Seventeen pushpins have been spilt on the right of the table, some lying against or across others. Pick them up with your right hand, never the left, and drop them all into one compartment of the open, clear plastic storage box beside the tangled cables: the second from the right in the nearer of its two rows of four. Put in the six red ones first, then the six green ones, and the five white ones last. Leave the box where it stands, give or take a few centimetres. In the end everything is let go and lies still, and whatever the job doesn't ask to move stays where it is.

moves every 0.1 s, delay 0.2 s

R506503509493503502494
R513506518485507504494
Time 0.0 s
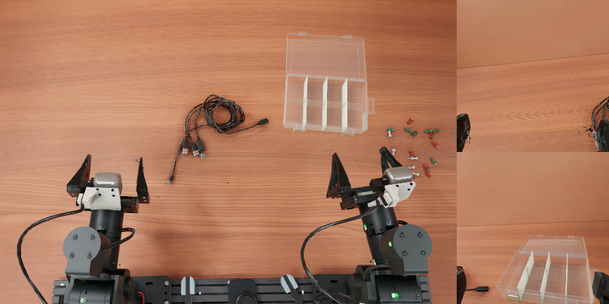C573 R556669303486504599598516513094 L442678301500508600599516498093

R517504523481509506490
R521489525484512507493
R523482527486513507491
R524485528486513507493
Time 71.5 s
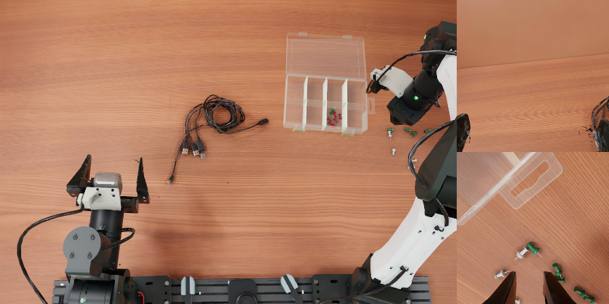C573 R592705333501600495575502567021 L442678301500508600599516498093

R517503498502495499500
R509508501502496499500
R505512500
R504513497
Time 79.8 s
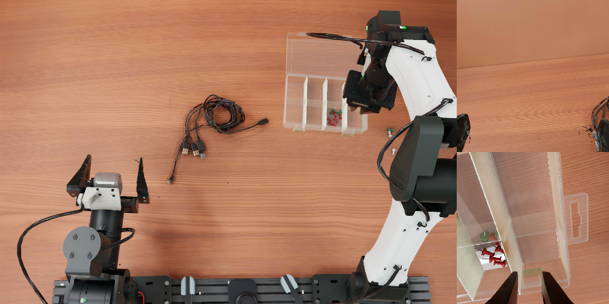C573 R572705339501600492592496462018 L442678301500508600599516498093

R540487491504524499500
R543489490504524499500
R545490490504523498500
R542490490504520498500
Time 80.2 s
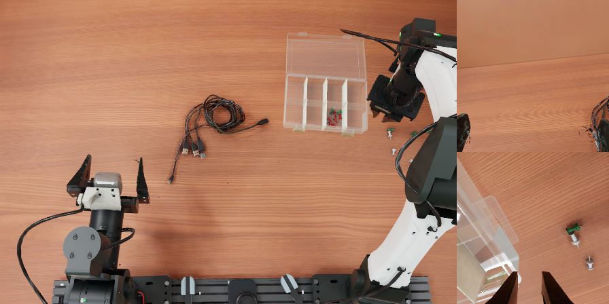C573 R584705335500600492583495445018 L442678301500508600599516498093

R542491490504519498500
R540492490504518498500
R537493491503516498500
R528494493503513499500
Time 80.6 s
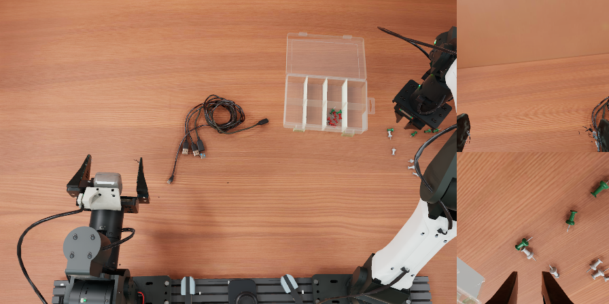C573 R597706332499600493569495428018 L442678301500508600599516498093

R517500498503508499500
R510505501502504499500
R505509500
R504511498
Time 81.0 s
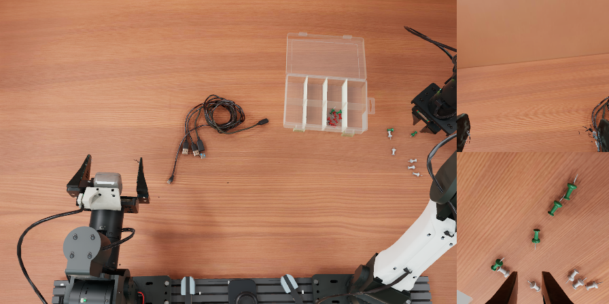C573 R605706331500600496559497420018 L442678301500508600599516498093

R504513498
R504513497
R504512498
R504511498
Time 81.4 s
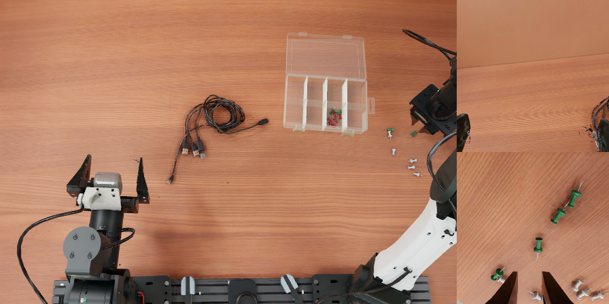C573 R605710331500600496559497420018 L442678301500508600599516498093

R504510497
R503507497
R503504497
R504503497
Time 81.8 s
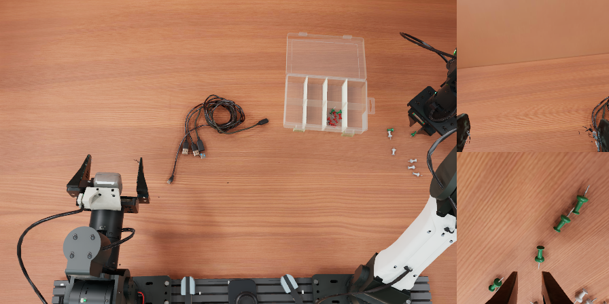C573 R606712331500600496559497420018 L442678301500508600599516498093

R504503497
R504503497
R503502497
R503501498
hold
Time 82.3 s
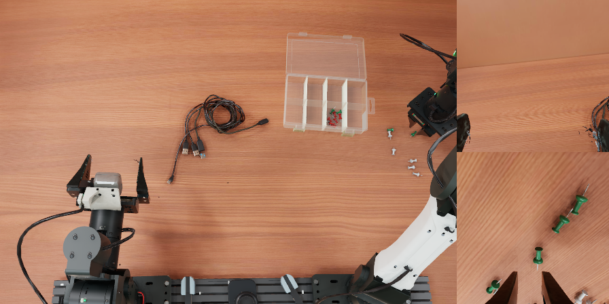C573 R606713331500600495559497419018 L442678301500508600599516498093

hold
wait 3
R502507500
R504513499
R502519497
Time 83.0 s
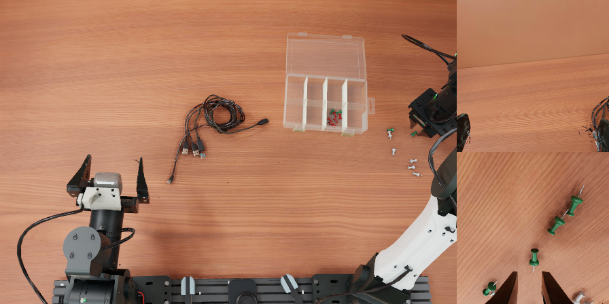C573 R607713331500600496558497419018 L442678301500508600599516498093

R500520496
R499512498499499500482
R499505498500499500482
R500503497499499500495
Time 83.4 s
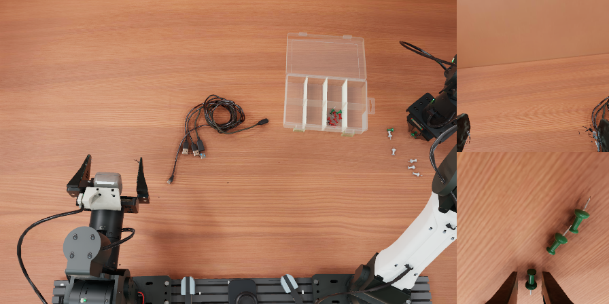C573 R607718331499600496558497418013 L442678301500508600599516498093

R500503497499499500495
R500503497499499500495
R495480499
R489457502
R491458505
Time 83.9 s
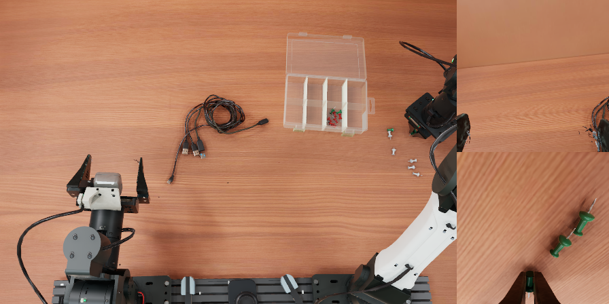C573 R607718331499600496558497418007 L442678301500508600599516498093

R501462519508500495495
R501469518508500495495
R501473515507500496495
R501473515507499496495
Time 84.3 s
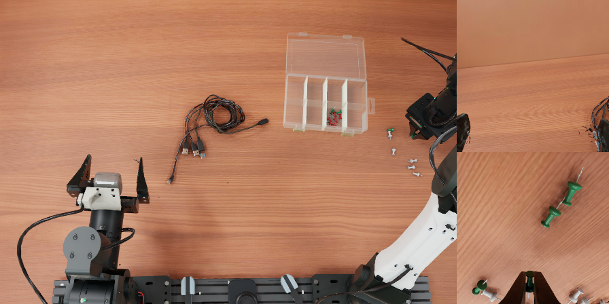C573 R605715328496599490558494418007 L442678301500508600599516498093

R501474514506499496495
R501477512506500496495
R501486507504500497495
R501495502
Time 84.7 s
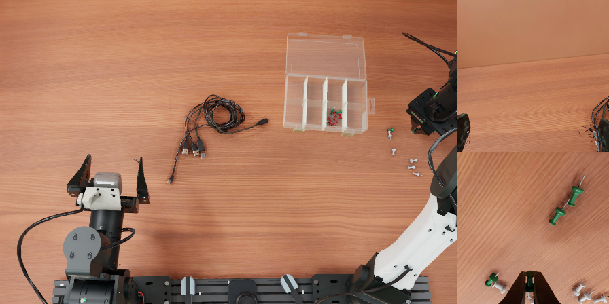C573 R605709331499600495558497419007 L442678301500508600599516498093

hold
hold
hold
hold
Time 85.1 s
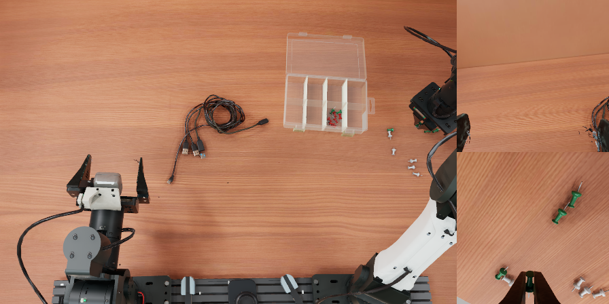C573 R605708332500600497558497418007 L442678301500508600599516498093

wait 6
R486497496499502501495
R472492493499503501495
R463488491499505501495
R459488487500506500495
R458491485499508501495
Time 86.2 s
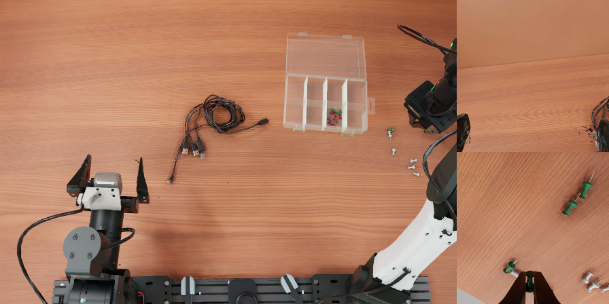C573 R599706332500600497558497418007 L442678301500508600599516498093

R460495484498508501495
R461499486498509501495
R461502487498511501495
R459503490498511501495
